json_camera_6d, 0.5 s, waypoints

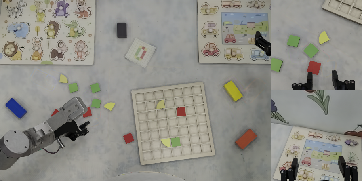R 352 -145 860, -20 -69 69, 97 -23 5, 71. L -158 82 963, 48 -20 85, 60 79 -15, 33. Camera 1019, 0 -19 -98
{"right": {"position": [0.352, -0.145, 0.860], "rotation": [-0.126, -0.680, -0.722, 0.971, -0.233, 0.051], "gripper": 0.071}, "left": {"position": [-0.158, 0.082, 0.963], "rotation": [0.643, -0.580, -0.500, 0.596, 0.789, -0.148], "gripper": 0.033}}

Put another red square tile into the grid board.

{"right": {"position": [0.352, -0.145, 0.860], "rotation": [-0.126, -0.680, -0.722, 0.971, -0.233, 0.051], "gripper": 0.071}, "left": {"position": [-0.238, 0.069, 0.984], "rotation": [0.491, -0.753, -0.438, 0.802, 0.587, -0.110], "gripper": 0.033}}
